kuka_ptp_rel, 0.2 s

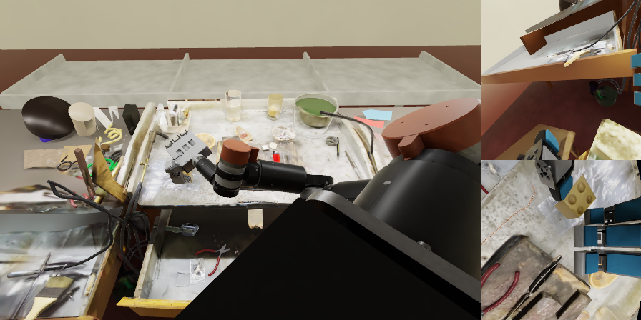R joints 135 -91 41 75 140 61 50, 650 -301 61, -3 -22 -97, -79 61 -11, 11, tips -98 -64 137, -98 -109 134, -54 -95 104, -30 -111 100. L joints -79 -76 -121 73 -67 -101 9, 446 435 -153, 88 27 -40, 27 -96 -7, 144, tips -104 36 147, -157 205 127, -127 221 126, -94 234 127. Torso joints 484. Base. Head -44 45. Camera 110 -45 673, 51 -50 -70, -70 -71 -1

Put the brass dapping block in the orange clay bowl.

R: PTP_REL {A1 3.30, A2 2.29, A3 2.32, A4 -2.78, A5 3.15, A6 -1.88, A7 -0.80}
R: GRIP(8.9)
L: GRIP(144.5)
